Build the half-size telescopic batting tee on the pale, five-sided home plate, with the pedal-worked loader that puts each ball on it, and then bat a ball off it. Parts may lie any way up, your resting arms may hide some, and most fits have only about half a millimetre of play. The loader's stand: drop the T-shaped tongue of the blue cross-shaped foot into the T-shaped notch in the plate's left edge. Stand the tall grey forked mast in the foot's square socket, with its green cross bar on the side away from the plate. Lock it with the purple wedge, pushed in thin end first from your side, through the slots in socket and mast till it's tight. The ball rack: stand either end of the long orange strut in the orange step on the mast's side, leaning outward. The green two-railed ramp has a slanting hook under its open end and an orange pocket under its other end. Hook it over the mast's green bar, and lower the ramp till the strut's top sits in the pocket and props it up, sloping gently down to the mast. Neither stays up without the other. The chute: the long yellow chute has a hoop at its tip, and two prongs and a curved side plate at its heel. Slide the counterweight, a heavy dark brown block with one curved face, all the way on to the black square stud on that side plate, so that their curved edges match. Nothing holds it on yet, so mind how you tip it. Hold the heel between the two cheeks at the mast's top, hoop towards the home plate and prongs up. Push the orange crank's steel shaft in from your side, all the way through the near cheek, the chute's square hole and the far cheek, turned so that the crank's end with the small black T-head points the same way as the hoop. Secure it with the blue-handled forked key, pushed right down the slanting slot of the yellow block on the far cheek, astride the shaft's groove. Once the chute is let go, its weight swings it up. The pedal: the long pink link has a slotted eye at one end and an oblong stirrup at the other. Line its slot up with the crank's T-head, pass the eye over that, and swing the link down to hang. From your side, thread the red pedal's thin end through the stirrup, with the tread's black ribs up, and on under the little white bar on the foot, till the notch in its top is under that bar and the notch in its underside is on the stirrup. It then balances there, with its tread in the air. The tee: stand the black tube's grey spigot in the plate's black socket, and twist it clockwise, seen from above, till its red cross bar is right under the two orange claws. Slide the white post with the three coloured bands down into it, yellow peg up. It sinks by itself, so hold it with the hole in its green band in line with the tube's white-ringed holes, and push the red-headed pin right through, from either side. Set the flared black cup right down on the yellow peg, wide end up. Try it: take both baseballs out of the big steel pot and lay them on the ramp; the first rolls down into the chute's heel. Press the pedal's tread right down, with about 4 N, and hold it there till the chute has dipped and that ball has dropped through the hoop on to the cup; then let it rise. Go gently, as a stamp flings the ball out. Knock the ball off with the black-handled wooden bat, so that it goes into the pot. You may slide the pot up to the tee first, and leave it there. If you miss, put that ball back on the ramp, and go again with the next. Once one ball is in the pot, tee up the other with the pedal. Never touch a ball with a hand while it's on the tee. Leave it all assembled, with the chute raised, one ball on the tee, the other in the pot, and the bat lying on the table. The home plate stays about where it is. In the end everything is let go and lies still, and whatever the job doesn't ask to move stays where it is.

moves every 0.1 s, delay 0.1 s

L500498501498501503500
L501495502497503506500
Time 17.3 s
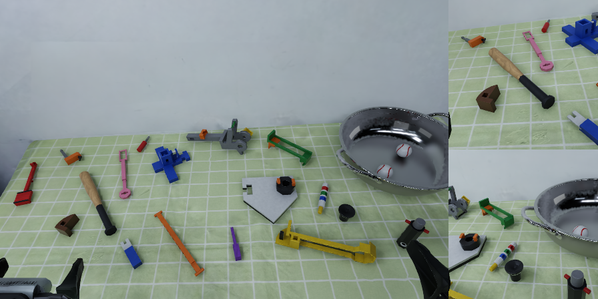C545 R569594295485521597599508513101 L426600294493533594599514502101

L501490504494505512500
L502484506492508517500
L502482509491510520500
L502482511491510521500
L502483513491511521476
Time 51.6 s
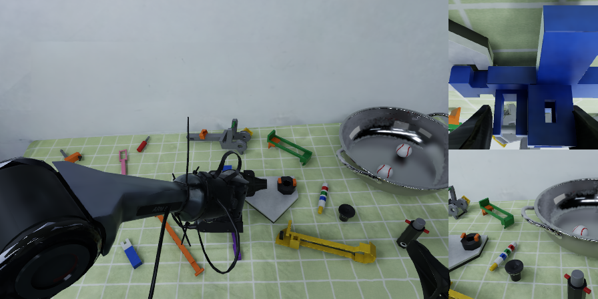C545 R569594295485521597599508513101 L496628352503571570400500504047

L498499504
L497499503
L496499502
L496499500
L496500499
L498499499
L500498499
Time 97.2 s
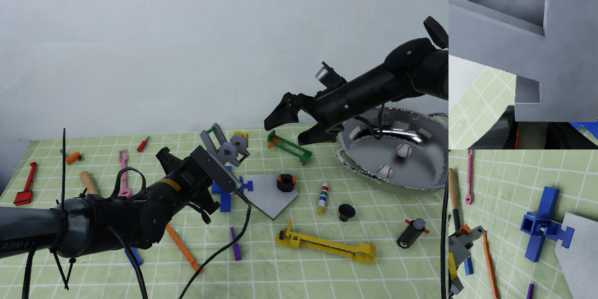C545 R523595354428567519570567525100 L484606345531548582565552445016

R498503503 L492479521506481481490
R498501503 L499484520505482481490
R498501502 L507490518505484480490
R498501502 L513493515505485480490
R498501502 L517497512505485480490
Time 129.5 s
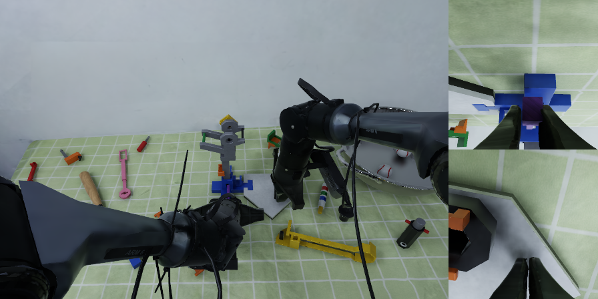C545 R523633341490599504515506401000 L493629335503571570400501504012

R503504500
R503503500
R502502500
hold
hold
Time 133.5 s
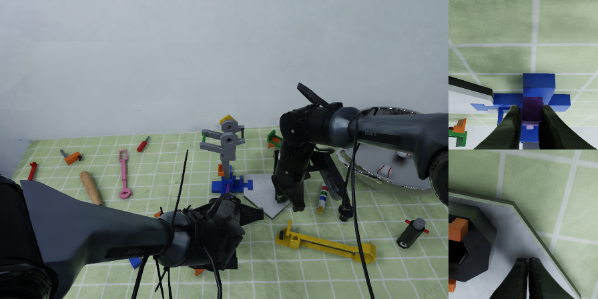C545 R524635342491599506516507401000 L493629336503571571400501504012

R500519499 L498503498
R500519499 L498503498
R500519499 L498503498
R500519499 L498503498
R500519499 L498502499
R500519499
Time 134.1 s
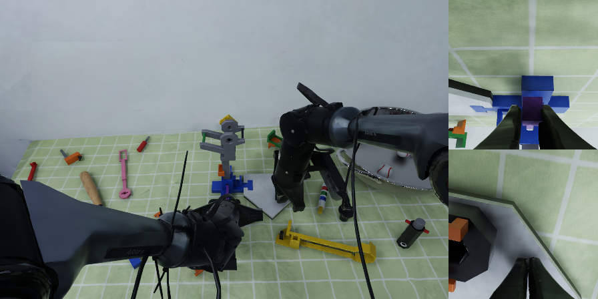C545 R524635342491599506516507401000 L493629335503571570400501504012

R500520499
R500520499
R500519499
R500519499 L501500500
R500520499
R500520499 L501500501
R500520499 L501500502
R500520499 L501499503
R500520499 L501499504
R500520499 L502498504
R500520499 L503498505
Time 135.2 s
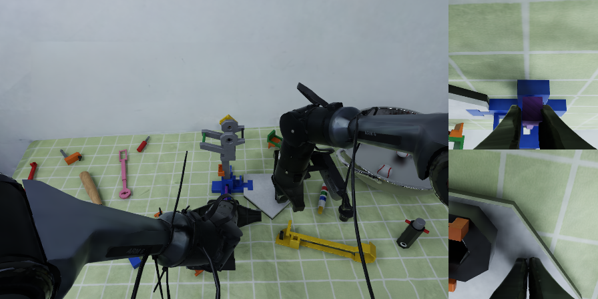C545 R524635342491599506516507401000 L492630336503571570400500504012

R500520499 L503497504
R500520499 L503497504
R500520499 L503497503
R500520499 L503497503
R500520499 L503497502
R500520498 L503497502
R501521498 L502498502
R501522498 L502498502
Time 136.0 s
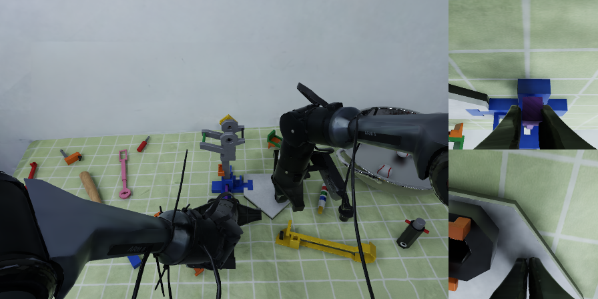C545 R523635342491599506515508401000 L492630336503571570400500504012

R501521498 L502498502
R501521498 L501498501
R500521498
R500521498
R501521498
R501521498 L500500501
R501521498 L500500503
R501521498 L500500505
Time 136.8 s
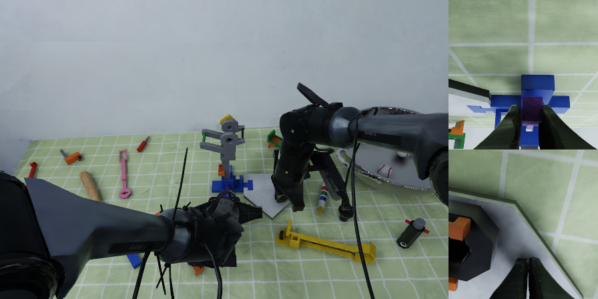C545 R523635342491599506515508401000 L493630337503571570400501504012

R501521498 L500500506
R500520498 L500501506
R501520498 L500501506
R501520498 L500501506
R501520498 L500501505
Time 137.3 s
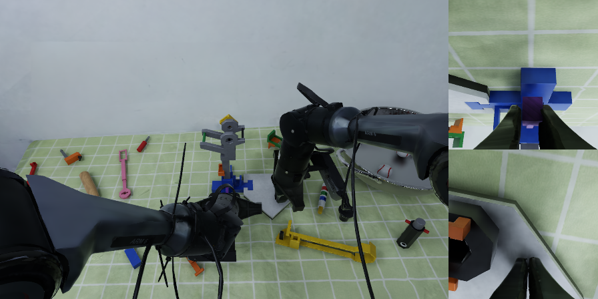C545 R523635342491599506515508401000 L493629339503571571400501504012

R501521498 L500501503
R501520498 L500501502
R501520498
R501520498
R501520498
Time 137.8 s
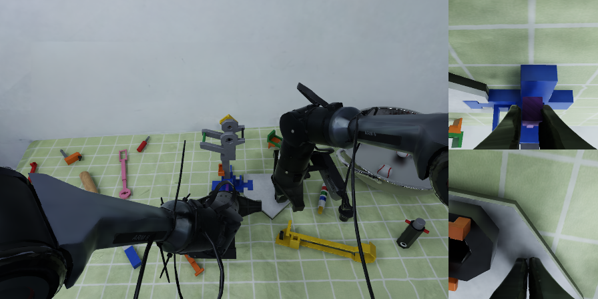C545 R523635342491599506515508401000 L493629340503571570400501504012

R501520498
R501521498
R501521498
R501521498 L501501500
R500520498 L501502501
R501520498 L501501502
R501520498 L501501502
R501520498 L501501503
R501520498 L501501503
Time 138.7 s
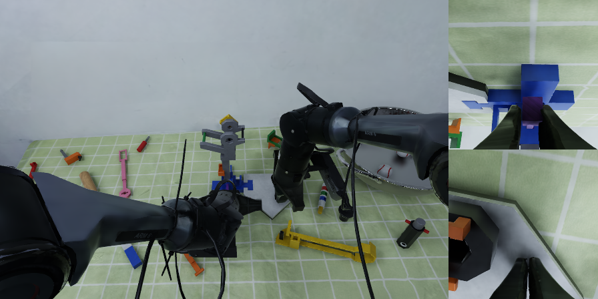C545 R523635342491599506515508401000 L493630341503571570400501504012

R501520498 L501501503
R501520498 L501501503
R501520498 L501501502
R501520498
R501521498
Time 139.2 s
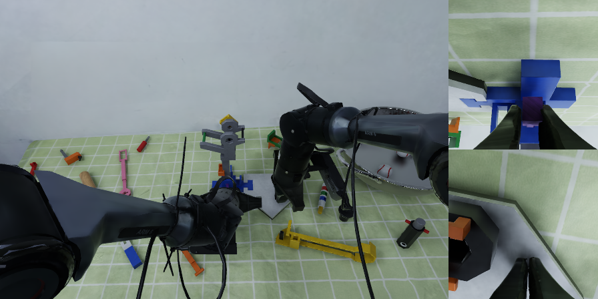C545 R523635342491599506515508401000 L493630343503571571400501504012

R500521498
R500520498
R501520498
R501521498
R500521498
R501521498
R501521498 L500501501
R501521498 L499500502
R501521498 L499500503
R501521498 L499500503
R500521498 L500500503
R501520498 L500500503
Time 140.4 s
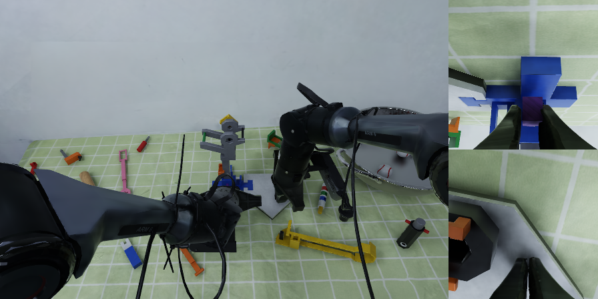C545 R523635342491599506515508401000 L493629343503571570400501504012

R501520498 L500500504
R501520498 L500500504
R501521498 L500500504
R501522497 L499500504
R501522497 L499500504
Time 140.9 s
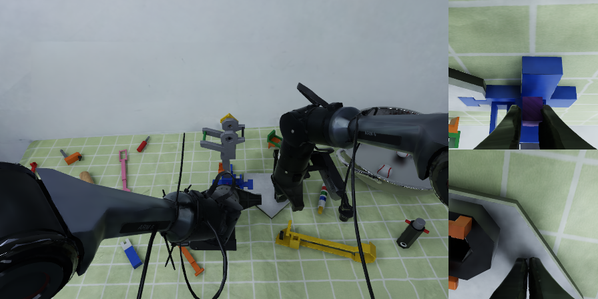C545 R523635342491599507515508401000 L493629344503571570400500504012

R501522497 L499500503
R501522496 L499500503
R502522496 L499500502
R502522496 L499500502
R502522496
R502522496
R502522496
R502521496
R502522495
R502522495 L499500500500501500490
R502523495 L499499500
R502523495 L498499500501502500490
R502522495 L497498500
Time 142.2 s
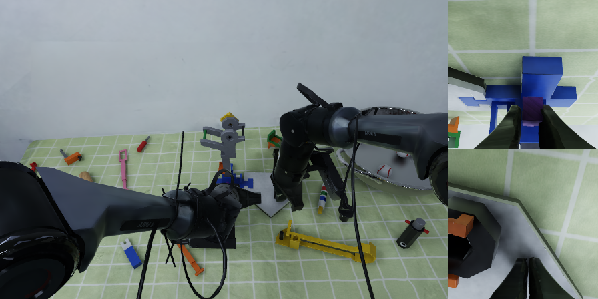C545 R523635343490599508515509402000 L493629345504571570400500505012

R502522495497500498500 L497499500502502500490
R502523495497500498500 L498500499
R502523495497500498500 L498499499
R502523495497499498500 L498499499500501501490
R502524495497499499500 L499498498499500501490
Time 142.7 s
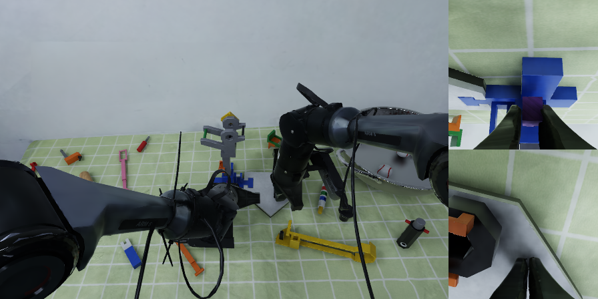C545 R523635343490599508515510402000 L493630346506570571400501507012

R502525494497500499500 L499498499498500501490
R502525495497500498500 L499498499499500501490
R502524495497499499500 L499499499502500500490
R502524494497499499500 L498500498
R502524495497500498500 L498499498
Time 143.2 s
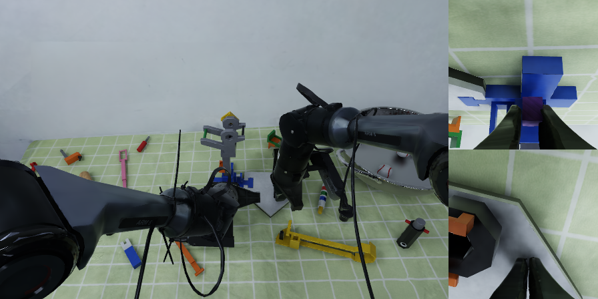C545 R523635343490599508515510402000 L493630346505571571400501507012

R502524495497500498500 L499499499
R502523494497500499500 L499499498
R502523494497499499500 L499499498
R502523495497499499500 L498499499
R502523494497499499500 L498499499
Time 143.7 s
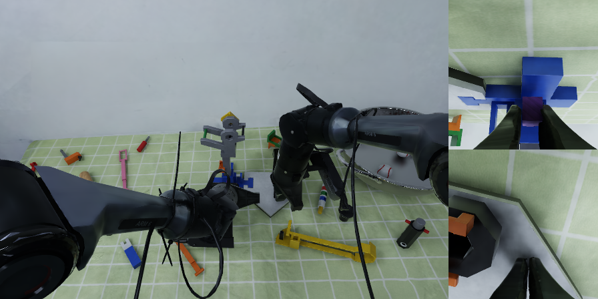C545 R523635343490599508515510402000 L493630346506570571400501507012

R502523494497500499500 L498499499
R502523495497499499500 L498499500
R503522495496499498500 L498499500
R502522494496499498500 L498499500
R502522494497500499500 L498499500
R502522495497500499500 L498499500
R503522495496500498500 L498499500
